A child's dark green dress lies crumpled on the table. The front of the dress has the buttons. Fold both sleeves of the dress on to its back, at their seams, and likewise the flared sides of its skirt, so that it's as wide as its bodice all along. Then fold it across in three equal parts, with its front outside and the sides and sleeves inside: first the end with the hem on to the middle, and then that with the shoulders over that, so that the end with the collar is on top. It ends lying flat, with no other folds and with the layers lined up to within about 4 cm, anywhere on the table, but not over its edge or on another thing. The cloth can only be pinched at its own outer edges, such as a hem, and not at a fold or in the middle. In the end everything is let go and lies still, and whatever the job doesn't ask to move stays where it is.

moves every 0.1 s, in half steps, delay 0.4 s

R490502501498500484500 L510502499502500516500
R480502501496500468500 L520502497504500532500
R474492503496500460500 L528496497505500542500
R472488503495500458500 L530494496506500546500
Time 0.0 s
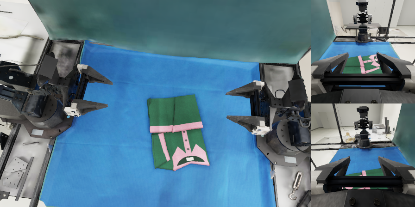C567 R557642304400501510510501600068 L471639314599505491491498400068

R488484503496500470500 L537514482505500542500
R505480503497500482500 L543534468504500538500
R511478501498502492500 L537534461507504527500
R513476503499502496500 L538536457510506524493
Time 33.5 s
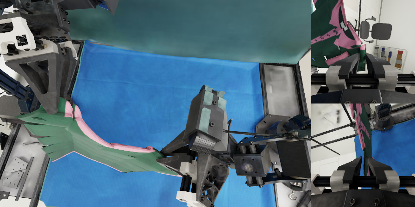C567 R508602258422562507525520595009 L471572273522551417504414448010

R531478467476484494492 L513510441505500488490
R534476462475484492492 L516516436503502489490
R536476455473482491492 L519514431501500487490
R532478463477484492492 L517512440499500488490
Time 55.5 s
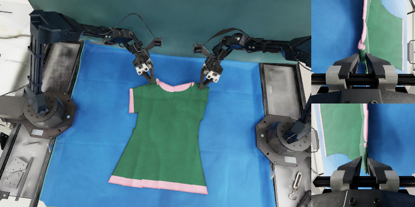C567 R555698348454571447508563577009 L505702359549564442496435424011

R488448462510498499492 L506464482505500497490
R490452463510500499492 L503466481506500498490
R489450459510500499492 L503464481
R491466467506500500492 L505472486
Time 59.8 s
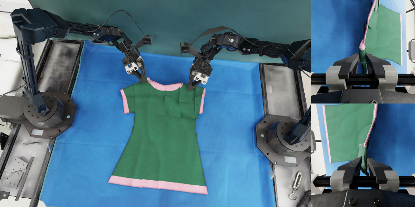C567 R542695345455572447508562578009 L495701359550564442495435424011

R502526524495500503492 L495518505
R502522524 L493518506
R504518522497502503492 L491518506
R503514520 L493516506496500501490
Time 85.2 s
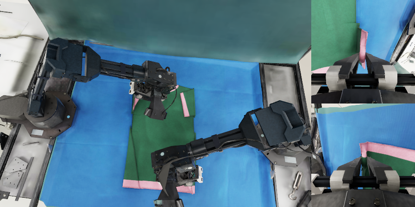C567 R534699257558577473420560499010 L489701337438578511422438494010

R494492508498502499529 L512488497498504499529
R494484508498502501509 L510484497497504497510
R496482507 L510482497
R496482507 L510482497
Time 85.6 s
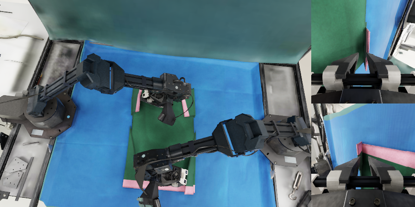C567 R531707257569566472432573505038 L492708337425565511434425496037

R495484505 L507486496
R497486503 L505488497
R477458508499502504500 L525458491500498494500
R460428513500504506500 L543428484500494492500
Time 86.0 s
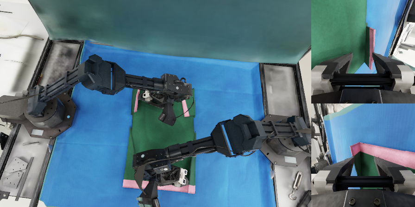C567 R530707258570565471433574505046 L492708337425565511434425498046

R469444508503516512500 L528438466500482485500
R490482501508528514500 L501470448503470479500
R502500493509534520500 L486488438502464475500
R505500488510536522500 L481492435499464473500
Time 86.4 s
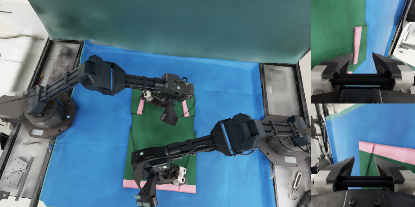C567 R527700259568567470431572506046 L496702336427567511432426497046

R507502488509536520500 L479494435499464473500
R508506490509538520500 L477496436499462473500
R508506492509536520500 L476498434499462473500
R508504492510536522500 L476498434501462473500
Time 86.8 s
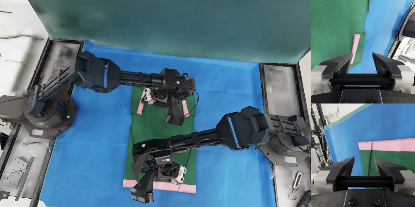C567 R526699258555575463427565523046 L496698327436577499425437482046

R510506491509536520500 L476500434501462473500
R510506489509536520500 L476500434499462473500
R511508487509536520500 L477500436499462473500
R510508485510536522500 L477502436500460475500
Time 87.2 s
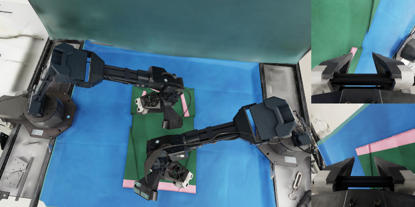C567 R528699257536583457427554543046 L493697316451586488421450464046

R514510482510534522500 L477502436500460475500
R514510482509534520500 L477502436500460475500
R512510482511534520500 L480506433500462475500
R510510485511534520500 L482508432500462475500
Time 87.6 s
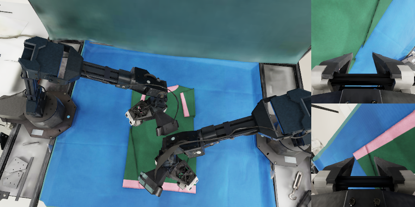C567 R529700256515589457434542563046 L490695306470593480424464446046

R510510485511532520500 L489516428500460475500
R509508485511532520500 L495522425502460475500
R507508488512532522496 L499524426502462475495
R507508488512532522500 L499524426502462475495
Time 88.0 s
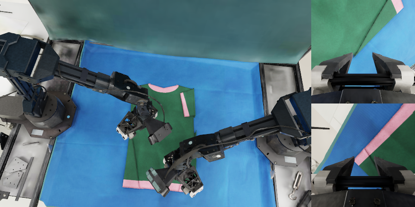C567 R530701254494592461446530579046 L488694295491597477433477429046

R505508488514530521495 L500526428502462475495
R507508488514530521500 L500526428504462474500
R507508486514528521500 L500526428503464472500
R507508486514528523500 L500526428503468472500
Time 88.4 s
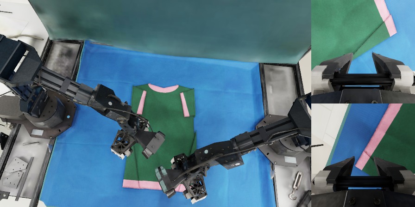C567 R531701252475592470463519591044 L488696282513597478449487415043

R507506486514526523495 L500528430503468472495
R507506486514524523495 L498532430506470474495
R507506486516524521495 L500532430507470473495
R505506486516522521500 L503528431508474475500
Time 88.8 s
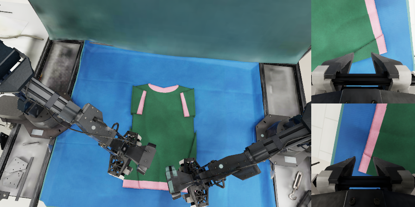C567 R531701250460590485485510598041 L488697269534593485471495404041

R508510490514510513500 L506520451508486481500
R492522494512500505500 L522522474506496490500
R480536501508496500500 L537524490
R469536502506496498500 L541528500
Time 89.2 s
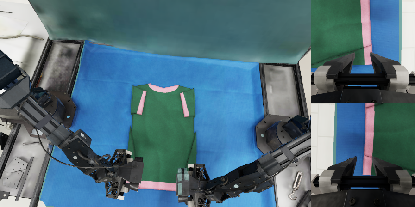C567 R531700248446584500506504600035 L488700257550586496494499400035

R468528502 L540526502
R472526503 L533524502
R478524502 L527522501
R482522501 L523522502
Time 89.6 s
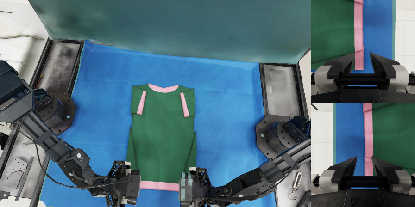C567 R529702247444583504507500600035 L491701253554584498494502400035

R481522499 L521522503
R484524500 L521520503
R484522500 L521518503
R489520499 L516516504
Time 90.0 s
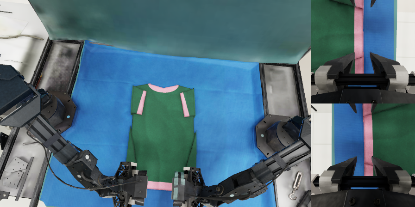C567 R525704248444583504508500600035 L496703252554584499495502400035

R493518498 L509516504
R496516499 L507514504
R497516497 L507514502
R498514499 L507516504
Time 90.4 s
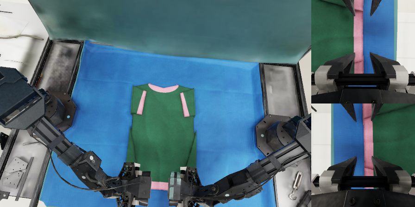C567 R522705248444583504508500600035 L498704252554584499495502400035

R499516498 L505514503
R498512499 L503510503
R498506499 L503506503
hold
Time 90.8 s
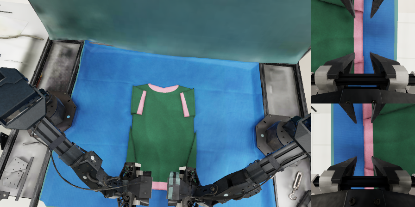C567 R522705248444583504507500600035 L498704252554584499495502400035

hold
hold
hold
R503514503 L502512499
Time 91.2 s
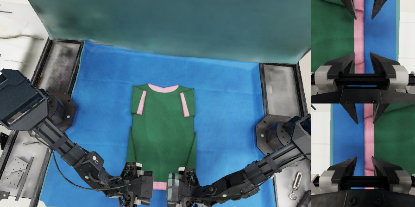C567 R522707248444583504506499600035 L499706252554584499495502400035

R505522505500502500500 L504522501
R508528506 L504526501
R513530509 L504522501
R513526509501502498500 L502516501500498500500
R512524507 L502516499
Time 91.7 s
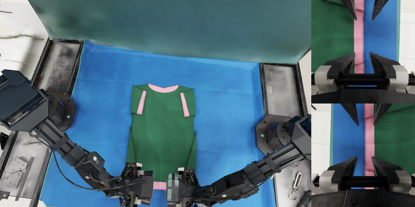C567 R521707247443582504506499600035 L499707252554584499495502400035

R510524506 L502514499
R512528505 L500518500
R512524505 L500514500
R512518505501502498466 L500508500500500500465
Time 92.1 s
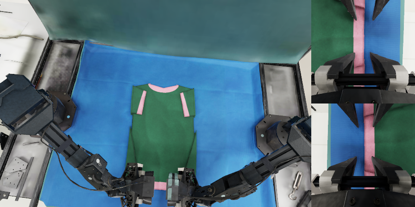C567 R521710248443582504506499600035 L500711252554584499496501400035

R512514505501502498466 L499508502502500501465
R511512503499502496479 L496508499501500502478
R514514505501502496490 L495508503502500501489
R514512507501502496490 L495508503502500501489
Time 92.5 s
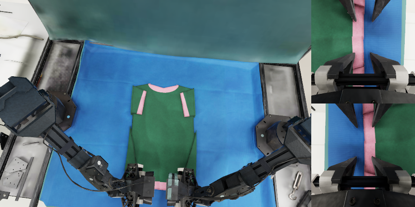C567 R521713248443582504507499600022 L500712252554584499496501400022

R512512507501502496490 L495508503502500501489
R512512505 L497506503
R510510506 L497506503
R511510503 L497506503
R511510503 L497504503
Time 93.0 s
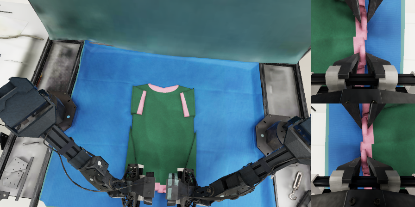C567 R521713248443582504507500600011 L500712252555584499496501400011

R511510503 L497506503
R510510506 L497506503
R509510504 L497506503
R509508504 L497506503
R509508504 L497504503
R509510504 L497506503
R509510504 L497506503
R509510504 L495506503
R509510504 L497506503
R509476504485500498490 L495474503484500502490
R507444504469500500490 L495442505468500504490
R503418512455504503490 L497414513455500503490
R497402511450504507490 L503400518451498503490
R494424508463504508490 L504428514465496501490
R494434510467506507490 L502440514467494500490
